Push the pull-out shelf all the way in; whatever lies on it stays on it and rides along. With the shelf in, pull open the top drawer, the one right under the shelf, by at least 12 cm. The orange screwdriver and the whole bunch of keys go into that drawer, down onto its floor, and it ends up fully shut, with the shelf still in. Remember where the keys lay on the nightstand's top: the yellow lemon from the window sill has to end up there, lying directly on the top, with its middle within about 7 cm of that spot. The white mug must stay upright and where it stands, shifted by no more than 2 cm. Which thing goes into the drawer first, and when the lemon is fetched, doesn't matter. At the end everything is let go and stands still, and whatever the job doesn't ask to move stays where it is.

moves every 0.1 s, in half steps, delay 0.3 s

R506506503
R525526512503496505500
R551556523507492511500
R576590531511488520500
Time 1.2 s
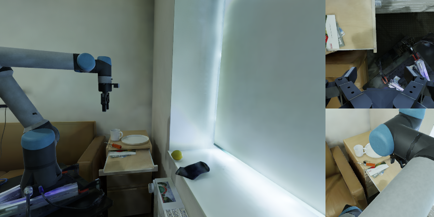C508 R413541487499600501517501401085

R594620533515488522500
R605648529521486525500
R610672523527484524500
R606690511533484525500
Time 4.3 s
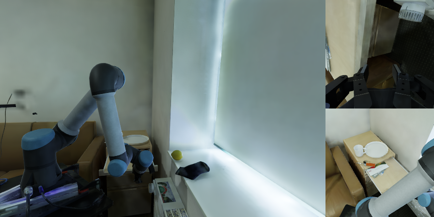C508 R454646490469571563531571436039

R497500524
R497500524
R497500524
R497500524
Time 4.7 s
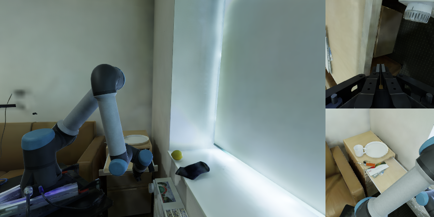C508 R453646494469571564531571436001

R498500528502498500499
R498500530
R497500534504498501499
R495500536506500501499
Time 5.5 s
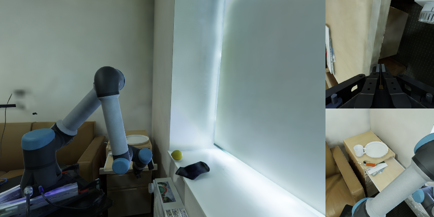C508 R451646503468568565530573438001

R493500535506500503499
R493500535506498503499
R495500536506498503499
R495500538
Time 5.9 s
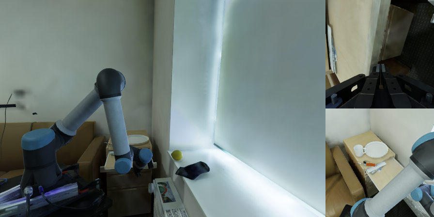C508 R450646509466566567529575441001

R495500538506500503499
R493498537506498503499
R493500535506498503499
R493500535506498503499
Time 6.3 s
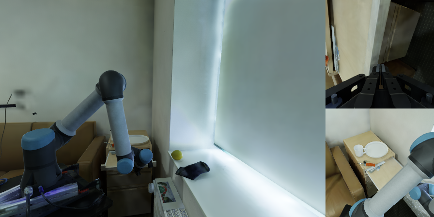C508 R449646515465563569528577444001

R495500536
R495500538506498503499
R495500538
R493500537506498503499
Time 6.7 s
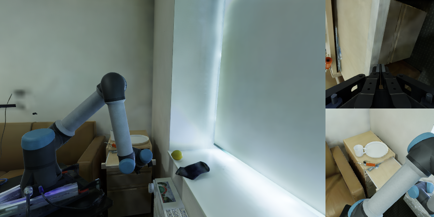C508 R448646520463561571527580446001

R493498535506498503499
R493500535506498503499
R495500536506498501499
R493500537506500501499
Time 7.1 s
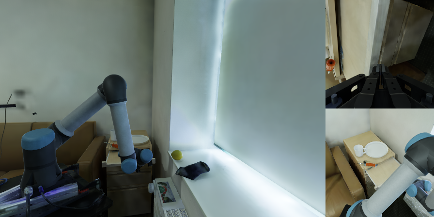C508 R447646527462558572526582449001

R493498537506498503499
R493498537506498503499
R495500538
R495500538506500503499
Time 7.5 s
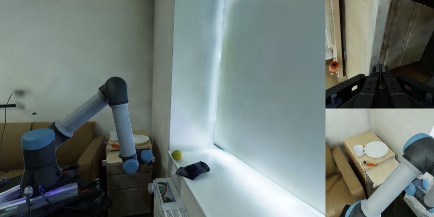C508 R446646532461555574526584452001

R493500537
R493500535506498503499
R493500535506498501499
R495500536506498503499
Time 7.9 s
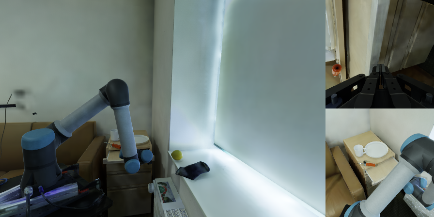C508 R445646538459551575524586454001

R493500537506498503499
R493500537506498503499
R493500537
R493498535
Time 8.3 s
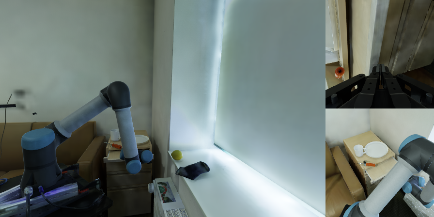C508 R444647544458548577523588457001

R493498537
R493498537
R493500537
R493500535
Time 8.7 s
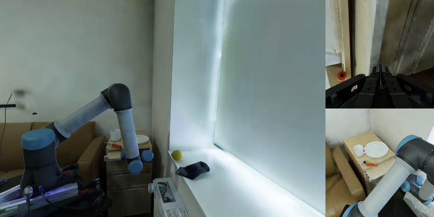C508 R443647549457546578522589459001

R493500535
R493498537
R493498537
R493498537
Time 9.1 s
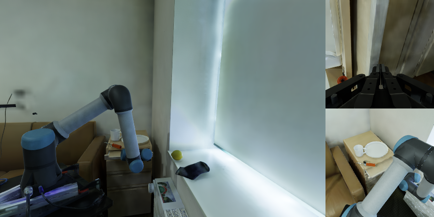C508 R441647556457546578522589459001

R494498525
R495498523
R495498523
R494500525
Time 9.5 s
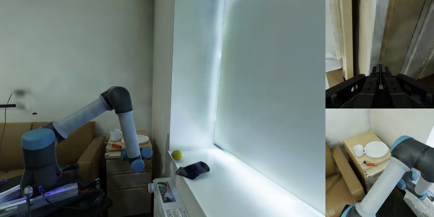C508 R440647561457546578522589459001

R495500523
R495500523
R495498523
R496498518
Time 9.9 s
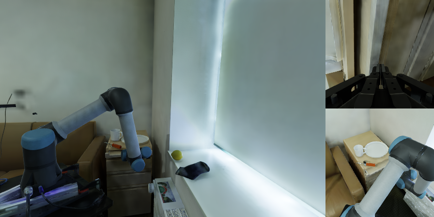C508 R440647564457546578522589459001

R496498516
R496498518
R495498520
R496498518
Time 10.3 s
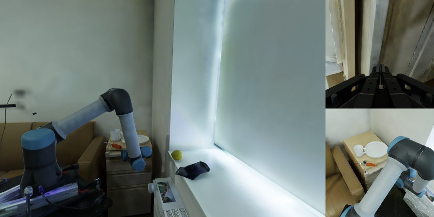C508 R439647567457546578522589459001

R496498516
R496498512
R496500512
R496500512
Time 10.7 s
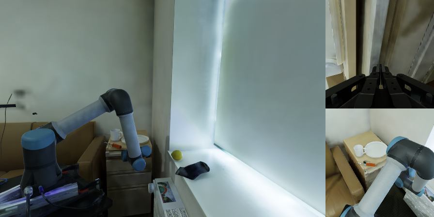C508 R439647570457546578522589459001

R496500514
R496498512
R496498512
R496498512
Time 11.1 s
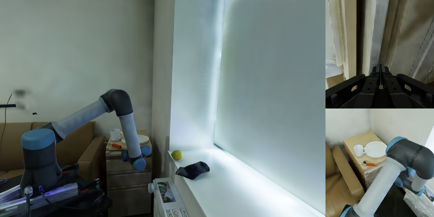C508 R438647571457546578522589459001

R496498512
R497498510
R499498510
R499500510
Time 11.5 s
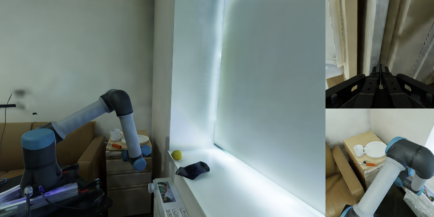C508 R438647572457546578522589459001

R499500510
R497500510
R497498510
R497498510
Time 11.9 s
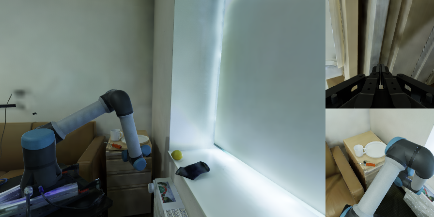C508 R438647573457546578522589459001

R497498508
R497498510
R497498510
R497500508
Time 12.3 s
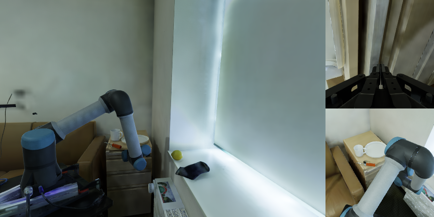C508 R438647574457546578522589459001

R497500506
R497500504
R499498504
R499498504
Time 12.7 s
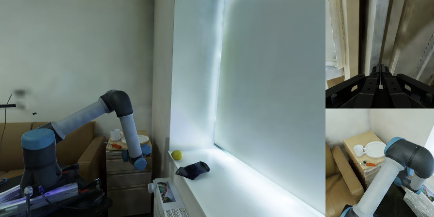C508 R438647575457546578522589459001

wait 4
R501508492504506503514
R502516484508512503511
R503524478508514503524
R503526478506514503512
R502530482503510505527
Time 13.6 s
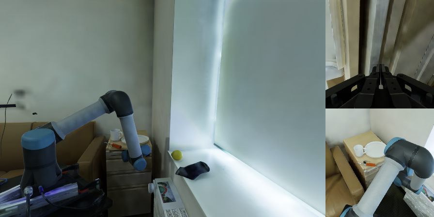C508 R437647575458545579521589460008

R502534488503508505515
R501534492502504502529
R503534494500502500516
R503522496500500500514
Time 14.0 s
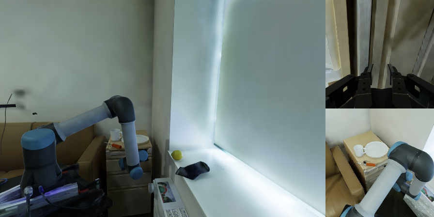C508 R438652572463541583517591462032

R505522497
R503522496
R503524496
R502522498
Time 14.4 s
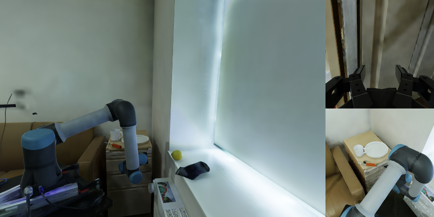C508 R438656572464541584516591463055

R502522498
R502522498
R502516498
R502512502
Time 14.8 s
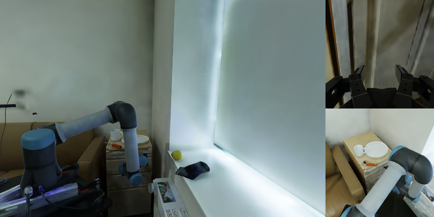C508 R438660572464540584516591463055

R499510504
R499512508
R499510506
R499508508
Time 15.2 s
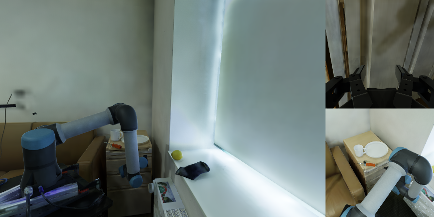C508 R438663572464540584516591463055

R497506506
R497506508
R499504506
R499504506
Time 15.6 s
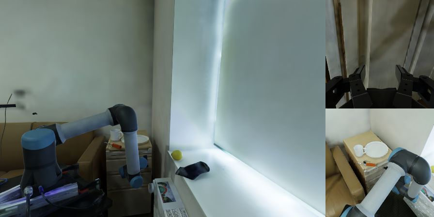C508 R438664573464540584516592463055

R499504504
R499504504
R500504502
R499506504
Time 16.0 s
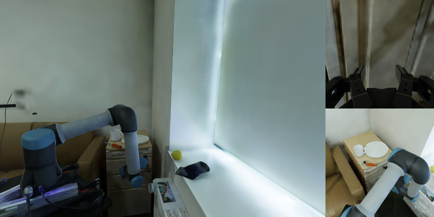C508 R437664575464540584516592463055

R497506504
R497506504
R498504502
R500506502
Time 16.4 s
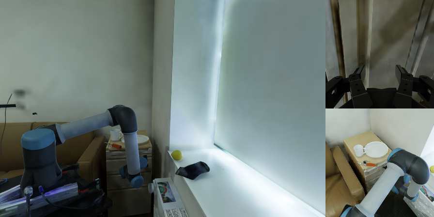C508 R437664576464540584516592463055

R500508500
R500506500
R500506498
R500506498
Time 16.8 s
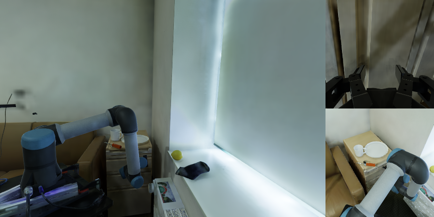C508 R437665576464540584516592463055

R500506498
R500504498
hold
hold
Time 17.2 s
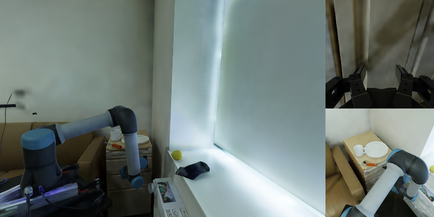C508 R437666576464540584516592463055

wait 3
R503502492
R504504486
R505502477
R506502473
R506502469
R506502469
R507502467
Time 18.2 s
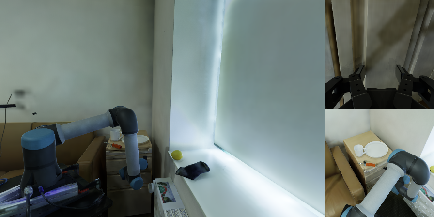C508 R437666575464540584516592463055

R507502467
R507502467
R507502467
R507498467
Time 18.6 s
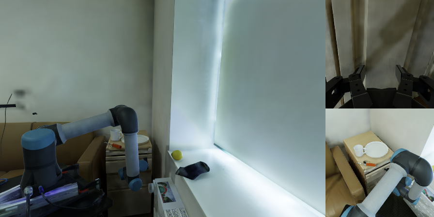C508 R438666569464540584517592464055

R507496467
R506490469
R508486471496502499500
R507476479490502497500
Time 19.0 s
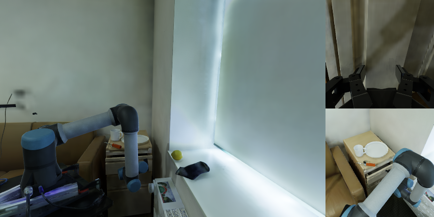C508 R439666563464540584516592463055

R506472485486504496500
R505466493483504494500
R503466496481504493500
R502464500479502491500
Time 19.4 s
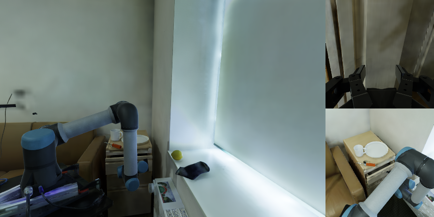C508 R440664558465543583517590460055

R500464500479504491500
R500464500479504491500
R500464500479504493500
R500464500479504493500
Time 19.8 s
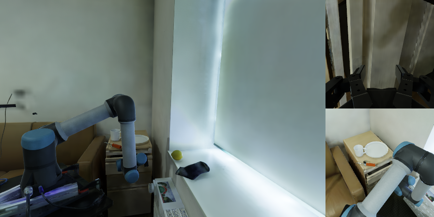C508 R441660557468553578519585450055

R500464500479504493500
R498468500481504493500
R500472500485502494500
R498482500492500497500
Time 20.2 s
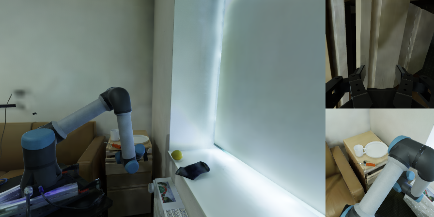C508 R441654557474566570521575437055

R498488502
R498494502
R500494502
R500494502
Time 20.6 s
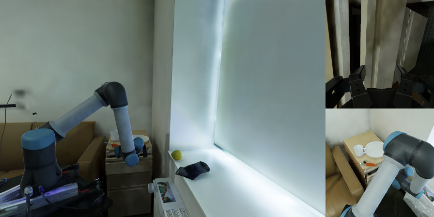C508 R441651557477573565523569431055

R500494502
R500496502
hold
hold
hold
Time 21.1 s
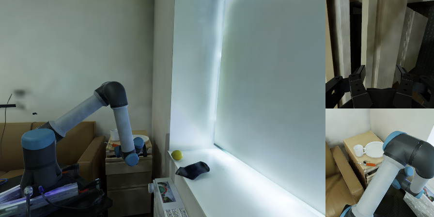C508 R441650557477573565523569431055

R497496510492502497500
R495496520485504494500
R494494529479504491500
R496496530479504493500
R496494532479504493500
R496496532479504493500
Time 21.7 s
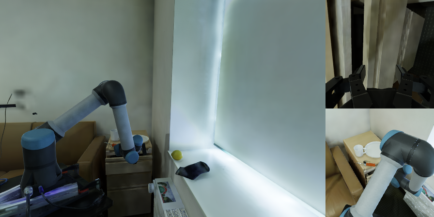C508 R440650559479577561523564427055

R496502530481504491500
R498510528483504492500
R499520520491502495500
R500528512
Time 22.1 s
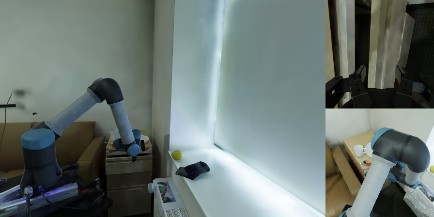C508 R439649564484585550524553418055

R500532498498500500500
R503528490
R505518478494502499500
R506512471494502499500
